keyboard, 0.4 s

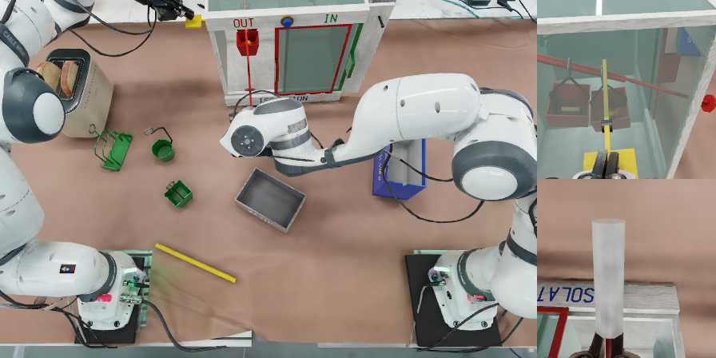R -65 868 524, -4 75 66, -100 0 -6, 6. L -241 713 757, 78 62 -2, -3 0 -100, 0. Camera 1037, -1 94 33, 100 1 0

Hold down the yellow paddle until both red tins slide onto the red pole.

R> r3 w6 x6
